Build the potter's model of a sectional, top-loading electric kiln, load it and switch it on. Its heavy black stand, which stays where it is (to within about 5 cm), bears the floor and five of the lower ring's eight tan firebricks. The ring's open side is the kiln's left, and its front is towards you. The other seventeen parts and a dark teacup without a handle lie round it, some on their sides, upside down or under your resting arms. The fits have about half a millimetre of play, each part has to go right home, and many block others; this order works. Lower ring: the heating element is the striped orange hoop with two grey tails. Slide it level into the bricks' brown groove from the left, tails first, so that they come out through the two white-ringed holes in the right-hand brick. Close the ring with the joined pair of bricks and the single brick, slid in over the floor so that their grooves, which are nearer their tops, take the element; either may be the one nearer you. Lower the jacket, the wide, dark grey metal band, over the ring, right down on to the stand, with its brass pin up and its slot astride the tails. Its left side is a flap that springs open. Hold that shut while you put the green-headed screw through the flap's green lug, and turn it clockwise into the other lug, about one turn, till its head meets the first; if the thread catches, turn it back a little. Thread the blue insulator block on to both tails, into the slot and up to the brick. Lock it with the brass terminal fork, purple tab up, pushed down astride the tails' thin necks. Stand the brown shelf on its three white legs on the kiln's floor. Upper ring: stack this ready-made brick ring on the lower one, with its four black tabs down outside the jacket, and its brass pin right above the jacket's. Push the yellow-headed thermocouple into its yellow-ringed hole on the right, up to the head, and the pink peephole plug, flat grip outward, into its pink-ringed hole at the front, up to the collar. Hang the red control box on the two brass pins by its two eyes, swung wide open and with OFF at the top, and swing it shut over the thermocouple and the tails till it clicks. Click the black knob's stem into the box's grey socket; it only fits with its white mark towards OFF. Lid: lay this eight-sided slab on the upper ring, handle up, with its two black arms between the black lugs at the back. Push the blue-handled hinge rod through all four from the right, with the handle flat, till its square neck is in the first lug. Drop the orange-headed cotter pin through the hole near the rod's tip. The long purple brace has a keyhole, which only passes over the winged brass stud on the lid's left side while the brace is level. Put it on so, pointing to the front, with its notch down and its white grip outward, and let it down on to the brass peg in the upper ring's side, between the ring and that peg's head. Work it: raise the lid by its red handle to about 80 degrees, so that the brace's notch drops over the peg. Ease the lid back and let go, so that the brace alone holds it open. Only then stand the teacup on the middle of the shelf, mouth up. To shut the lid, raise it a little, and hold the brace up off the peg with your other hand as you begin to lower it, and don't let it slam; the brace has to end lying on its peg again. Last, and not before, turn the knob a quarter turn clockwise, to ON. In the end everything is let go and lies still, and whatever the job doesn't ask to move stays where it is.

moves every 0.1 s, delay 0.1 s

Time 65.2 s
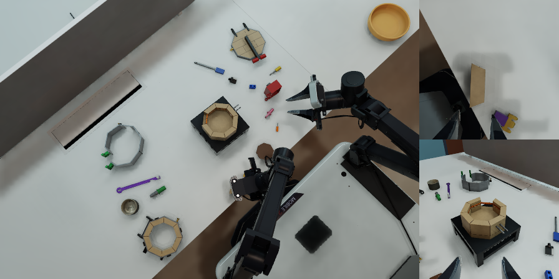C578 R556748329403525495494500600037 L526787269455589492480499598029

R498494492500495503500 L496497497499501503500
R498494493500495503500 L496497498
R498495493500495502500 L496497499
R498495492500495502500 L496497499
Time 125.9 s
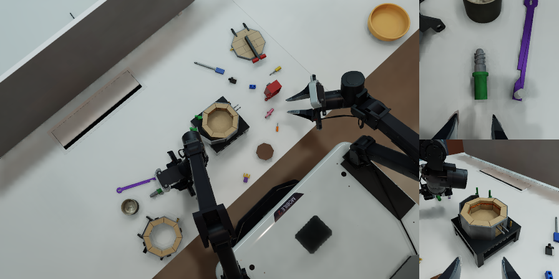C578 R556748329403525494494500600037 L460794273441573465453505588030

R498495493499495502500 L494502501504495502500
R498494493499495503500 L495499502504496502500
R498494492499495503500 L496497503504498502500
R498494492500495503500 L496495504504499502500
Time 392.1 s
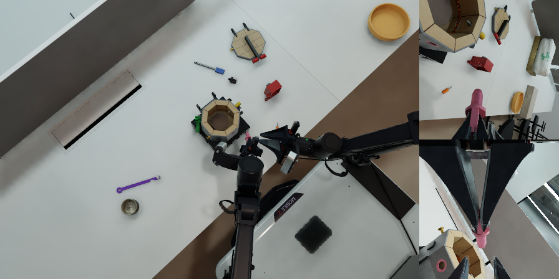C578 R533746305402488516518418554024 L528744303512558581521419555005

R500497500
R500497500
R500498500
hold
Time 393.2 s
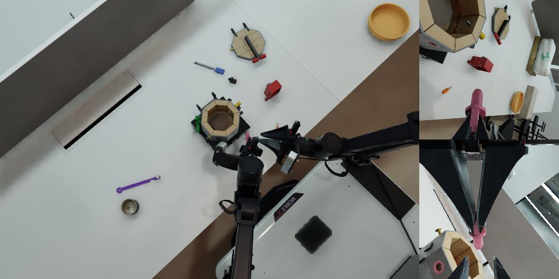C578 R533745305402487516520418554024 L528744303512558581521419555005

R512506496490497496500 L499510501498500516495
R510507499484496494500 L499514501498500521495
R506507504481496492500 L497515500497500522495
R504504509479495492500 L497514500497500522495
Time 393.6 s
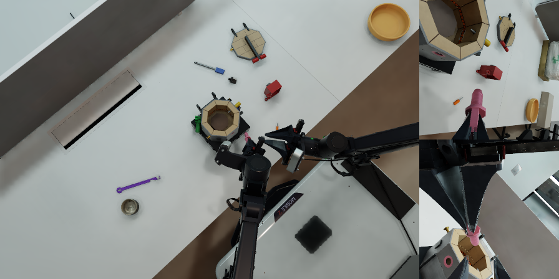C578 R537745305401492515516425565024 L528748303501560580535425556005

R504502512479495492500 L496514501498499522495
R506502515479494492500 L496514501498499522495
R507502517479494492500 L496513501498499523495
R509502518479494492500 L496512501497499523495
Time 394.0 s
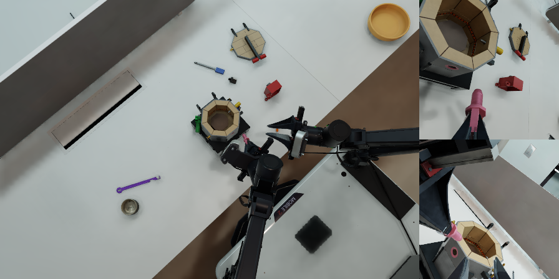C578 R539745312401502512508443582024 L527754303484560578554439558005

R510502518479493492500 L496512501497499523495
R513502518479493492500 L496513500497499523495
R515502517478493492500 L496512500498500523495
R519503515478493492500 L496511500498499522495
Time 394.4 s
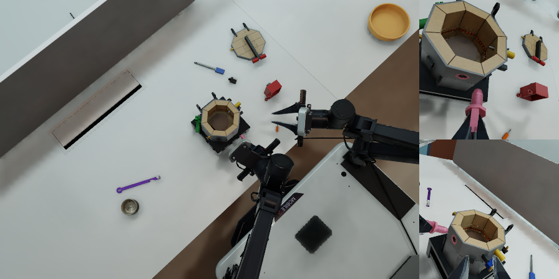C578 R544744321401513505500464593024 L526759304468556576569458559006

R521504513478493493500 L496511500498499522495
R525507509478493493500 L496511500498499523495
R527507505479493493500 L496510500498499522495
R519505500485495495500 L496505500498499515495
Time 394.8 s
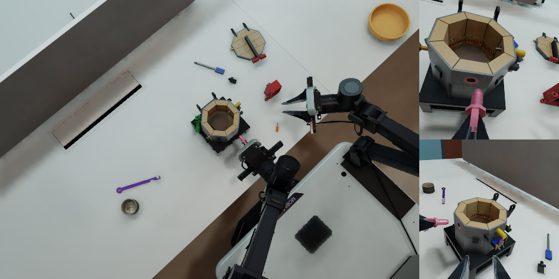C578 R553745328402520496494489599024 L525764304454547575577480560005

R508503495492496498500 L497505500498499515495
R502501495497497499500 L497508499498499519495
R501499497 L497512499497499522495
R501500498 L497511500498499523495
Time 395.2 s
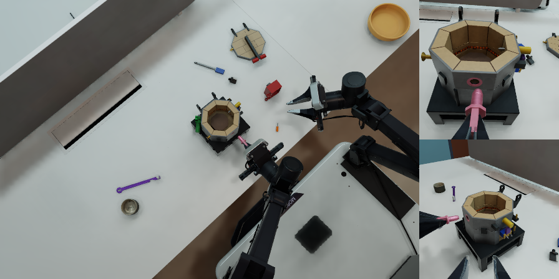C578 R556746327403522491491499600024 L524767304445538575580498560005

R501500497 L497508500498499522495
R501499497 L498507500498499520495
R501499497 L498503500499499515495
R501499497 L496500501500499509495
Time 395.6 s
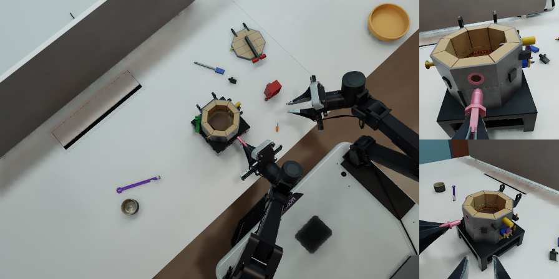C578 R556746327403523491491499600024 L523771305437524574578520560005

R501499497 L495499503500499505495
R501499497 L494501504499499504495
L493503505499499504495
L495501504500500503495
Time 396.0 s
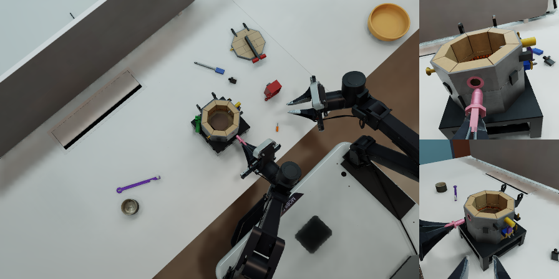C578 R556746327403523490490500599024 L522771306435520574576525560006

L497500502
hold
hold
L500502500
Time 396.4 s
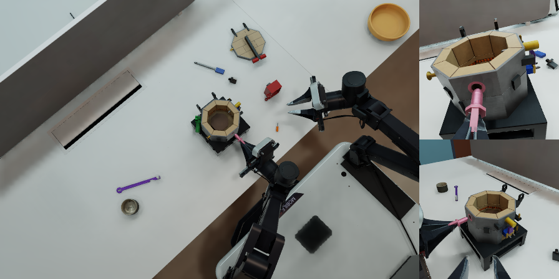C578 R556746327403523490490500599024 L521771307435518574575526560006

L500502500
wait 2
L497502501
L495502503
L495502503500500501495
L497501502
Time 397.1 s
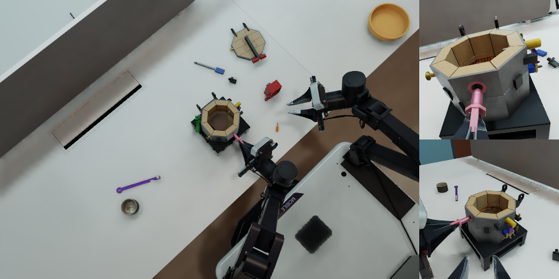C578 R556746327403523490489500599024 L519772307435518574575527560006

L499500501
L500499500
hold
hold
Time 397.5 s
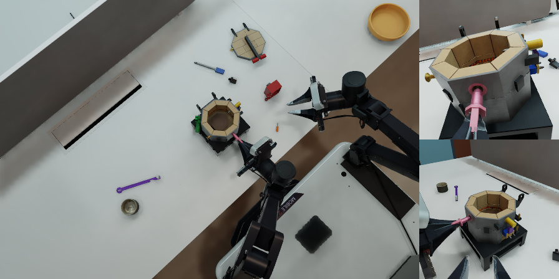C578 R556746327403523490489500599024 L519772308435518574575527560005

hold
L499500502
L497500504
L497500504
L496499505
L495499506
L496500505
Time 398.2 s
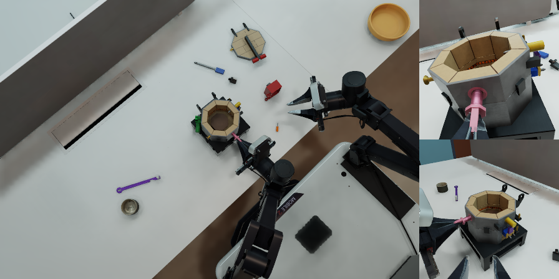C578 R556746327403523490489500599024 L518772309435518574575527560005

L496500505
L496500506
L497500505
L496500505
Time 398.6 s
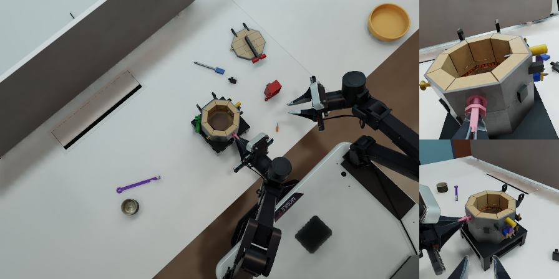C578 R556746327403523490489500599024 L516771311435518574575527560005

L496500506
L496500505
L497501502
L498502501499500500495
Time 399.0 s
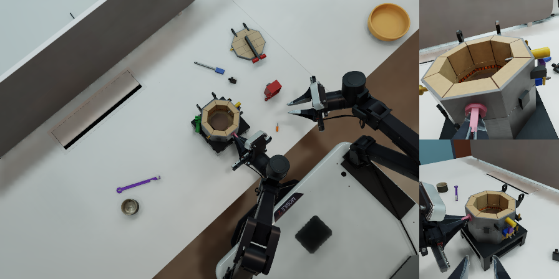C578 R556746327403523490489500599024 L515771312435518574575527560005

L498502501
L498502501
L498502501
L498502501
L498502501
L498502501
L500500500
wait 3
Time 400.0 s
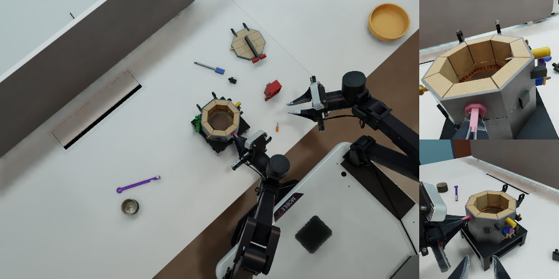C578 R556746327403523490489500599024 L515771313435518574575528560005

hold
R501510511501496497500 L500500500500500500523
R503520522503492494500 L500500500500501500523
R504523522503491493500 L501500500501500500517
R505524520504490493508 L503499500
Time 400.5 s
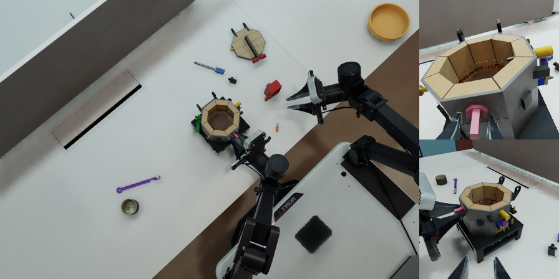C578 R557750333405528486485500599024 L514772313435519574575528560026

R505524522505488493508 L502498499
R505523519504489493505 L502497499
R506523518504489493505 L507496493
R506524520504488493500 L513495487
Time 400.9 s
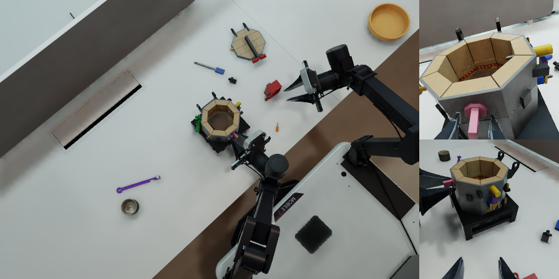C578 R558759343411538476473497596033 L514772313435519574575528559027

R506523518503490494500 L514494486
R507524517503490493500 L509488484502502498500
R507525521503489491500 L504485481501504498500
R507524519502490491500 L503485483502505498500
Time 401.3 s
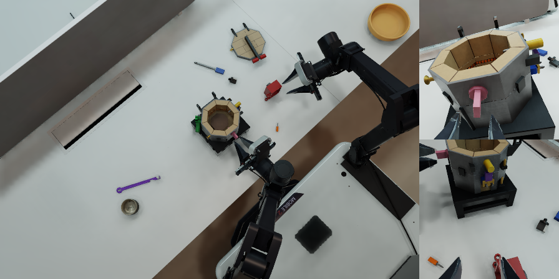C578 R560768352418547467461496592036 L518771307437519575577528558027

R507524518502490491507 L497483483502510497500
R507524520503489491508 L490478482501515496500
R507522516502491492500 L489477486502513496500
R508520514501491492500 L489480485501515496500
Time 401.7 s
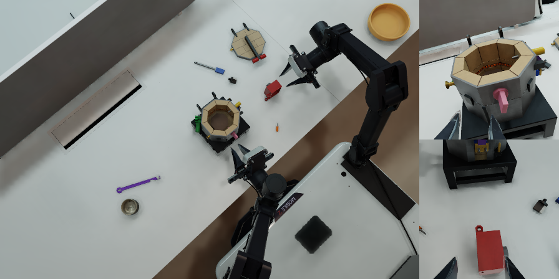C578 R561777362428556460449496586043 L514763301447520583585523548027

R507520517501491492500 L487482481500518496500
R507516510500493493500 L490484486501513497500
R506508500498497496500 L492486486500515497500
R504501495498499498500 L488486481499519496500
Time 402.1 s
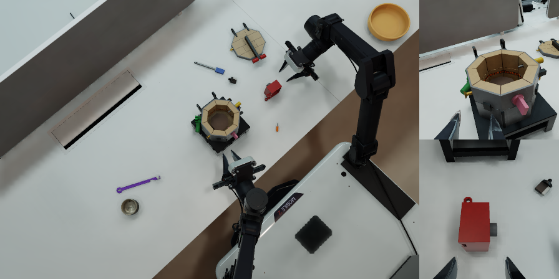C578 R563783369436563456441497581043 L509757295464522591593517533027

R503500496 L492488486500514497500
R502500496 L494491486500515497500
R502500496 L489492482500519497500
R503500496 L492491487501514498500
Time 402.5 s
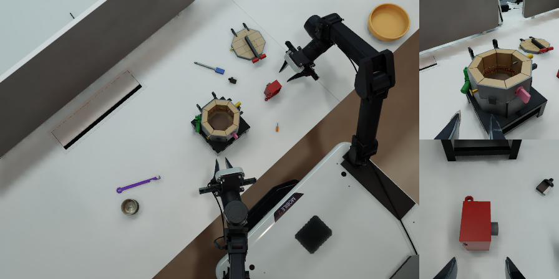C578 R563783369436563456441497581043 L502752289482524595598512515027

R503500495497500499500 L498494488501515498500
R503500495497500498500 L495495487500515497500
R502500496 L492491486501514497500
R502501496 L499493492501511498500
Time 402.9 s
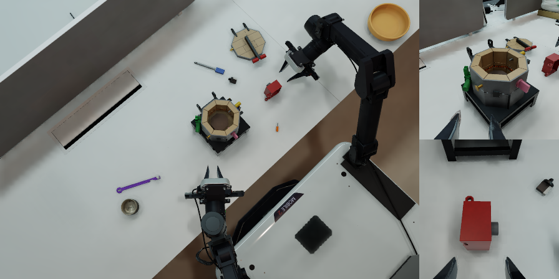C578 R563783369436563456441497581043 L497750283499525597600507500027

R502501495 L500494494502509499500
R502501495 L498494493502508500500
R502501495 L497494494502508500500
R502501495 L499494495501508500500
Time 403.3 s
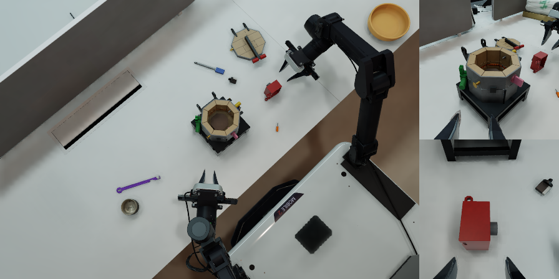C578 R563783369436563456441497581043 L495749280509524597599504490027

R502501495 L499495495501507500500
R502501495 L499495495501507500500
R502501496 L499496496501506499500
R501501497 L500496497502505500500
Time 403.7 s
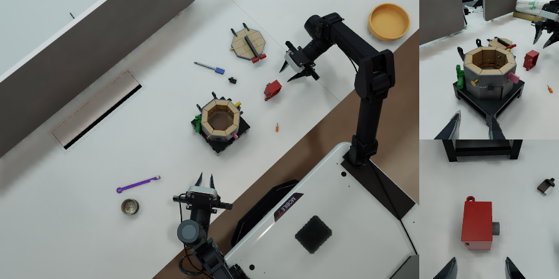C578 R564783368437563455441498581043 L494749278516524596599502483027

R501501498 L501496498502504501500
L502496500501503501500
L503496501
L502497501
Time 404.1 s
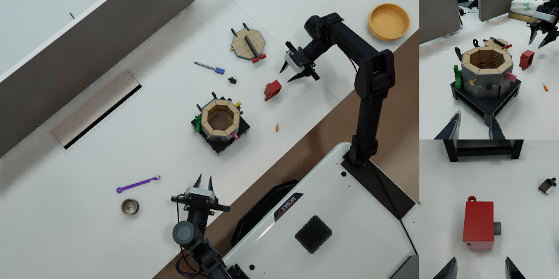C578 R564783368437563455441499581043 L493748277519523595598501480028

L502497501
L502497501
L502497501
L502496501
L502496501
L502497501
L502497501
L502497501
L502497501
L502497501
L502497501
L502497501
L501497501
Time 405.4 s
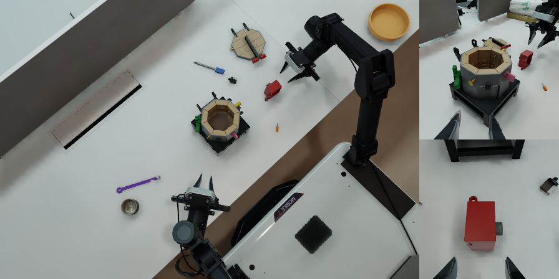C578 R564783368437563454441500581043 L494748278520523595598501479027

hold
hold
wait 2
R494506495
R490510491
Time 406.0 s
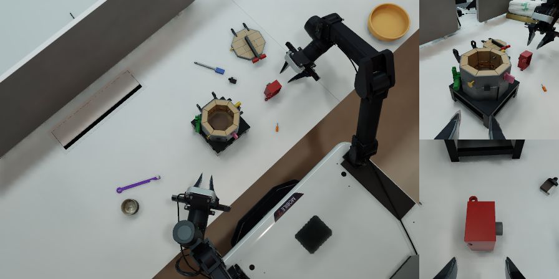C578 R564784367437563454441500581043 L494748278521523595598502479027

R488510492500500500500
R490505496
R492503498
R492503499
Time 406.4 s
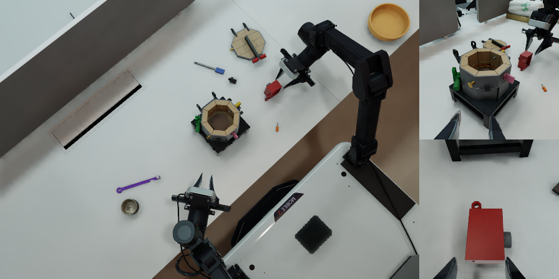C578 R561788363439563452440502580043 L494748278521523595598502478027

R493502499
R493502498
R493502498
R492501499
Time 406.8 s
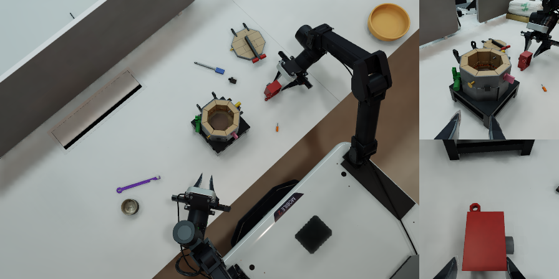C578 R559790362439564453440502580043 L494748278521523595598502478028

R493499500
R495498500
R497497501
R498496502
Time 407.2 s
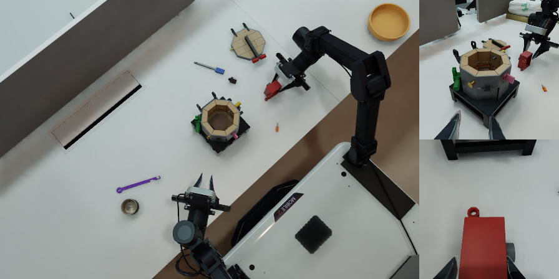C578 R558792361439564453440502580043 L494748278521523595598502479028

R498495502
R498495502
R498496502
R498496502
R497495502
R498495502
R498496501
R498496502
R498496502
R497495502
R497495502
R498496502
R497496502
R497495502
R497495502
R498496502
R498496502
R497495502
R497495502
R498496502
R498496502
R497495502
R496494502
R495492503
R496493503
R497494501
R498495500
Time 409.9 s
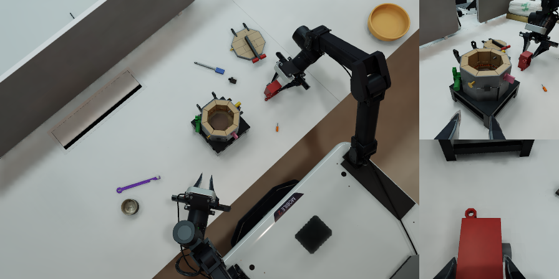C578 R557791362439564453440501580043 L494748278520523595598502479028

R497495501
R497496501
R497496501
R498496501
R498496501
R497496501
R497496501
R497496501
R497496501
R497495501
R498496501
R498496501
R497496501
R497496501
R497496501
R497495501
R497496501
R498496501
R498496501
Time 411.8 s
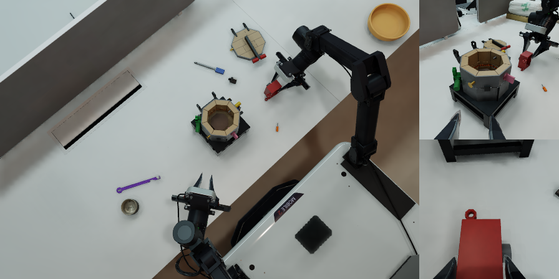C578 R557791362439564453440502580043 L494748278520523595598502479028

R498497501
R498496501
R498496501
R498496501
R498496501
R498497501500501502478
R499497501500501501478
R499499501500500501488
R499499500500500501490
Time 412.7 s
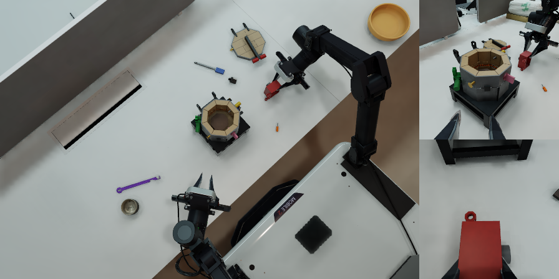C578 R557790362438563453441501581033 L494748278520523595598502479028

R499499500500500501490
R499499500500500500490
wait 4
R500486500
R499473499
R484466493500506501490
R470468488499512501490
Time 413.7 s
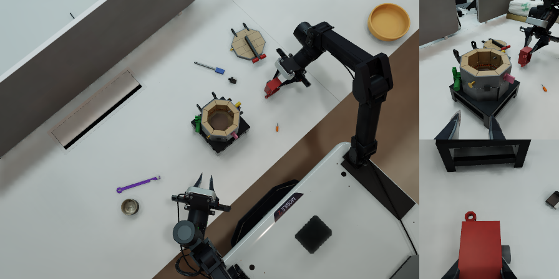C578 R556784362437563455442501581033 L494748278520523595598502479028

R458469485499517501490
R454469487499519501490
R454470490500520501490
R455472492501521500490
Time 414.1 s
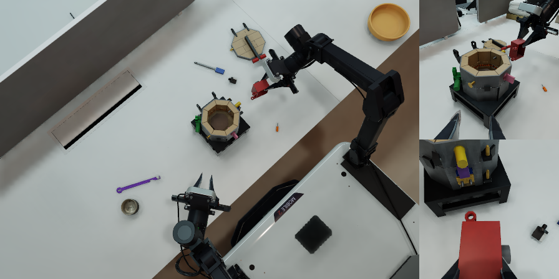C578 R541771355430562466457500590033 L494748278520523595598502479028

R460475494501520500490
R464477495501518501490
R477488498500512501490
R487497501501507501490
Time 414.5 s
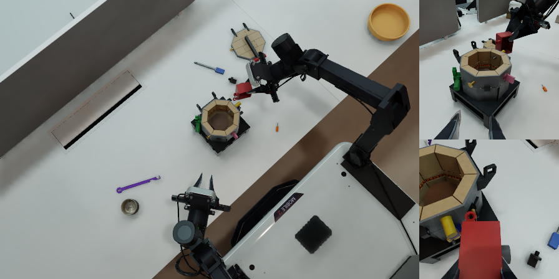C578 R526762350425563480476501597033 L494748278520523595598502479028

R493500501502504501490
R493500500503503501490
R492499499503502501490
R493499500503502502490
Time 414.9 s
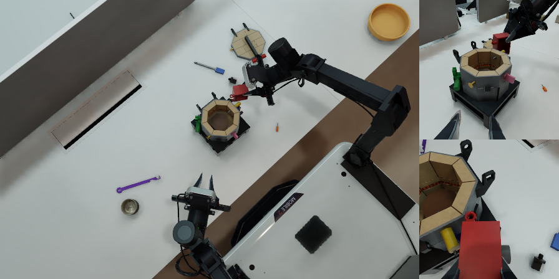C578 R524763348424563483480502598033 L494748278520523595598502479028

R495499502503501502490
R497498505503501501490
R497498505502501501490
R497498505502501501490
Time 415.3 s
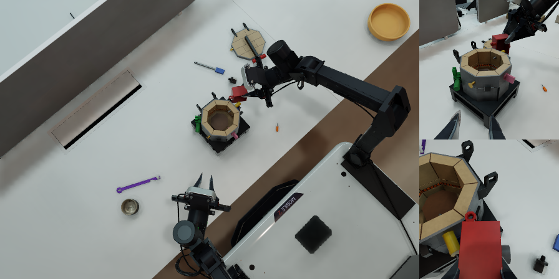C578 R523763347424563484480502598033 L494748278520523595598502479028

R497498505503501502490
R497498505503501502490
R497498505503501501490
R497498505
R497498505
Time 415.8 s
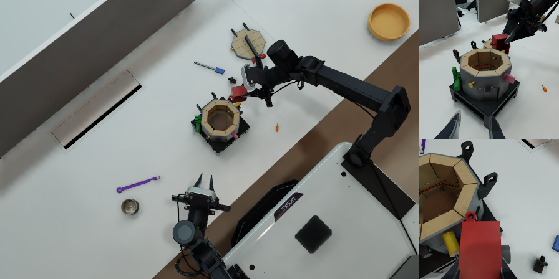C578 R523763347424563484480502598033 L494748278520523595598502479028

R497498505
R497498505
R497499504
R497498505
R497498505
R498498505
R497499505
R497499505
R497498505
R497498505
R497499505
R498499505
R498498505
R497498505
R497499505
R498499505
R498501505502502502490
R498503505503503503490
R497501504503502502490
R496497505503501502490
R496496505503501502490
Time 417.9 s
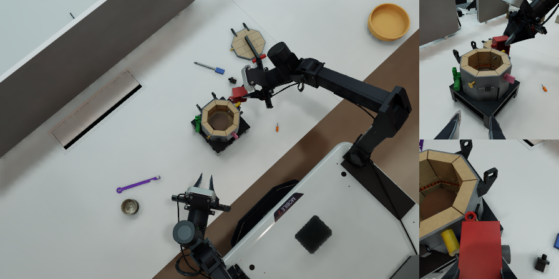C578 R524764347424563485482502598033 L494748278520523595598502479028

R496497505503501502490
R496497505503501502490
R497497505503501502490
R497497505503501502490
R497497505503501502490
R497497505503501502490
R497497505503501502490
R497498505503501502490
R498498504
R499499502
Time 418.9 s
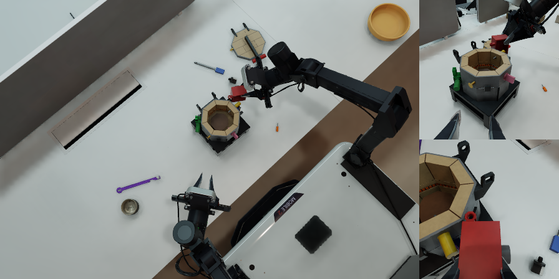C578 R523764348423562486482500598033 L494748278520523595598502479028

R499500502
R499500502
R499499502
R499500502
hold
R499500502
R499500502
R499500502
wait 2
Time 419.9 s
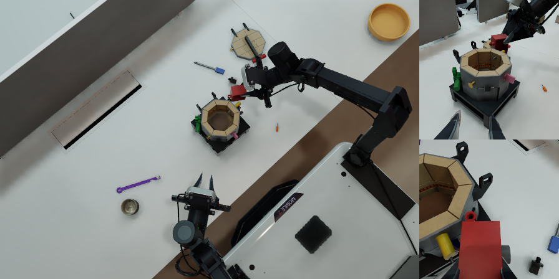C578 R523764348422562487482499598033 L494748278520523595598502479028

hold
R501502500
R501504499
R501503500
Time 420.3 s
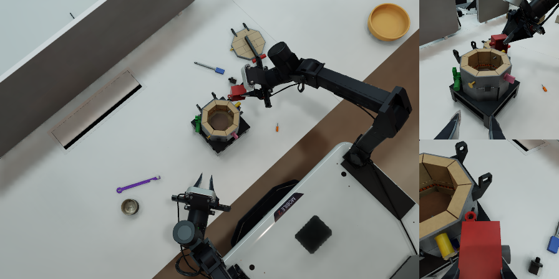C578 R523764348422562487483498598033 L494748278520523595598502479028

hold
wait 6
R500500499
R500500498
hold
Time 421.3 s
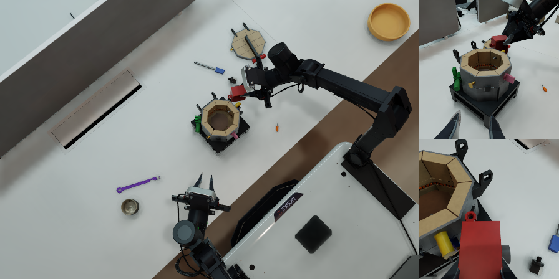C578 R523765348422562487483498598033 L494748278520523595598502479028

hold
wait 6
R501503500
R500506500
R500505500
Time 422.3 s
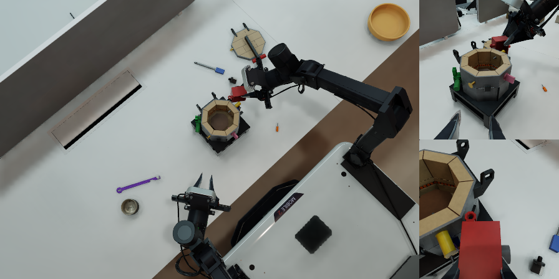C578 R523765348422562487483498598033 L494748278520523595598502479028

R500506501
R500508501
R499507501
R499508501
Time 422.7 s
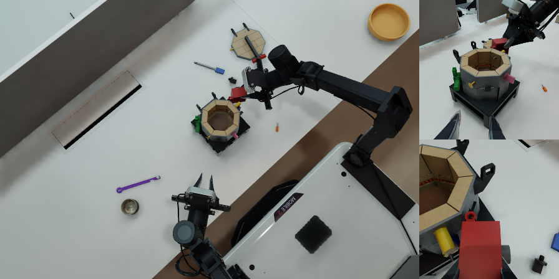C578 R523767348422561487483498598033 L494748278520523595598502479028

R499509501
R499509501
R500510501499500498490
R501509501499500497490
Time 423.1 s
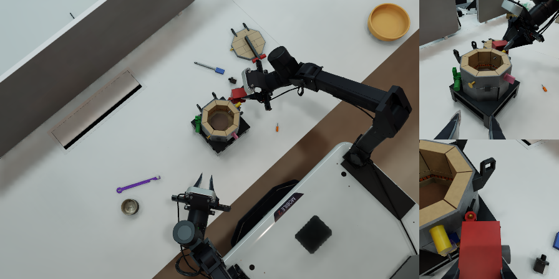C578 R523769348422562487483498598033 L494748278520523595598502479028

R502507501
R502505500
R501505500
R502506501
R502506500
R501505500
R502505501
R502506501
R502506500
R501505500
R501505500
R502506501
R502506500
R502505500
R502506501
R502506501
R502505500
R501505500
R502506500
R502506500
R502506500
R502506500
R502506500
R501505500
R501505501
R502505501
